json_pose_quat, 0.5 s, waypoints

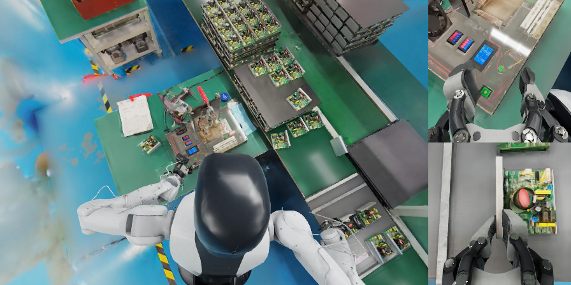R -9 -724 124, 33 -66 -67, -89 -45 0, 8. L 313 170 183, 76 -38 -53, -44 -90 0, 59. Camera 77 23 1299, 31 0 -95, 3 -100 1
{"right": {"position": [-0.009, -0.724, 0.124], "rotation": [0.212, 0.777, -0.481, 0.347], "gripper": 0.008}, "left": {"position": [0.313, 0.170, 0.183], "rotation": [0.112, 0.851, -0.196, 0.474], "gripper": 0.059}}

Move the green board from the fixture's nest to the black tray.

{"right": {"position": [-0.009, -0.725, 0.122], "rotation": [0.214, 0.776, -0.480, 0.350], "gripper": 0.032}, "left": {"rotation": [0.111, 0.851, -0.197, 0.473], "gripper": 0.060}}
